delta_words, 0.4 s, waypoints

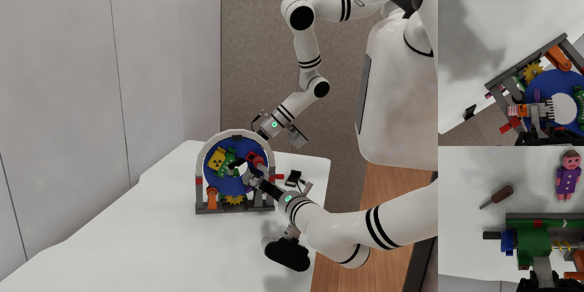R 38 425 935, -72 69 -6, 8 0 -100, 24. L 122 394 739, -19 21 96, -86 -51 -6, 20. Camera 515, 0 37 93, 100 0 0

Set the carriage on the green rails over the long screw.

R right 3 down 1 near 20 tipaway 0 close 24 L tipaway 0 close 1
